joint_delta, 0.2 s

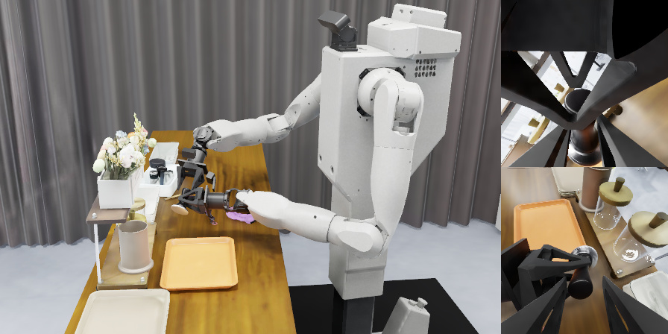R joints -30 -43 40 103 -25 -40 34, 613 -76 166, 41 67 -62, 89 -45 9, 46. L joints 10 15 -40 -97 -32 21 -9, 626 -52 132, 95 -33 -2, -22 -59 -77, 32. Torso joints -65. Base. Camera 781 1734 902, -20 -92 -34, -98 21 0

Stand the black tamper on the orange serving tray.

R500500500502499500500501 L500500500500500500500479
